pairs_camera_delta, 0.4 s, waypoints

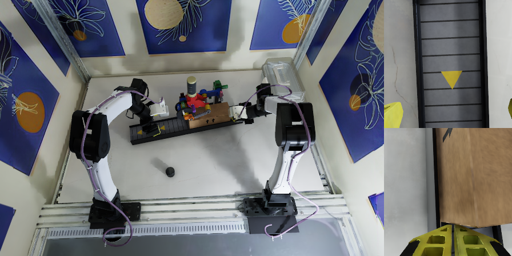R 196 -51 1064, -64 18 75, -14 -98 12, 0. L -163 -24 1031, 41 41 81, 21 83 -52, 93. Camera 941, -3 -53 -85

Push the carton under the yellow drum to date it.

R: position x=-51 y=-9 z=-11 rotation rx=+23.6 ry=-7.5 rz=-9.7 | L: position x=+0 y=+0 z=+0 rotation rx=+0.1 ry=+0.0 rz=+0.0 grip=+1
